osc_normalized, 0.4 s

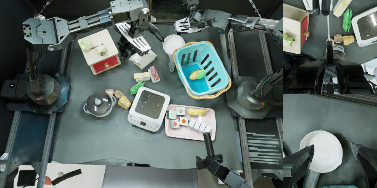R 299 -163 103, 42 24 -88, 26 -96 -14, 63. L 82 96 222, -26 32 -91, -72 -69 -3, 11. Camera -314 6 909, 34 2 -94, 3 -100 -1

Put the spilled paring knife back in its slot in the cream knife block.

[0.000, 0.000, 0.000, 0.000, 0.000, 0.000, -1.00, 0.027, -0.001, -0.037, 0.010, 0.003, 0.010, 1.00]
